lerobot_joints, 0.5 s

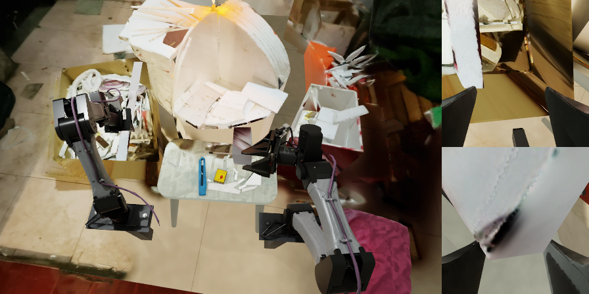R joints 8 43 34 -26 -67 75, 141 -119 682, 20 95 -23, -34 -15 -93, 62. L joints 21 129 71 -9 17 12, 414 423 344, 45 -14 -88, 5 -98 18, 78. Camera -193 -49 1389, 46 1 -89, 6 -100 2
{"right_j1.pos": 7.6, "right_j2.pos": 43.4, "right_j3.pos": 34.5, "right_j4.pos": -25.6, "right_j5.pos": -66.7, "right_j6.pos": 75.2, "right_grip.pos": 72, "left_j1.pos": 20.9, "left_j2.pos": 129.4, "left_j3.pos": 71.2, "left_j4.pos": -9.2, "left_j5.pos": 17.0, "left_j6.pos": 12.3, "left_grip.pos": 89}

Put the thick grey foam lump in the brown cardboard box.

{"right_j1.pos": 7.6, "right_j2.pos": 43.4, "right_j3.pos": 34.5, "right_j4.pos": -25.6, "right_j5.pos": -66.7, "right_j6.pos": 75.2, "right_grip.pos": 25, "left_j1.pos": 16.3, "left_j2.pos": 107.0, "left_j3.pos": 55.9, "left_j4.pos": -15.7, "left_j5.pos": 31.7, "left_j6.pos": -4.8, "left_grip.pos": 89}
